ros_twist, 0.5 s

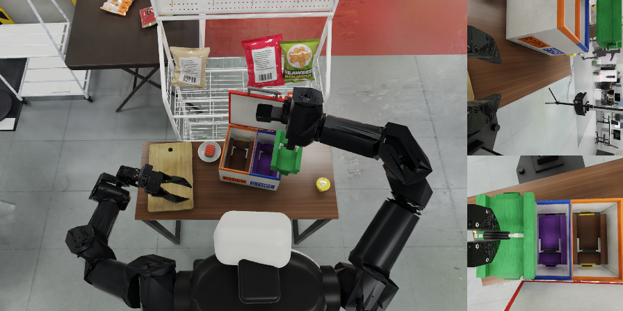R 467 -156 304, -1 -1 -100, 97 -22 0, 13. L 362 222 109, -20 -89 -41, -98 22 0, 47. Camera 9 43 1347, 38 0 -93, -3 -100 -1

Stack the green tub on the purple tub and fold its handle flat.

right_twist: {linear: {x: 0.027, y: 0.069, z: -0.011}, angular: {x: 0.00, y: 0.00, z: 0.00}}
right_gripper: {position: 0.000}
left_twist: {linear: {x: 0.000, y: 0.000, z: 0.000}, angular: {x: 0.00, y: 0.00, z: 0.00}}
left_gripper: {position: 0.048}
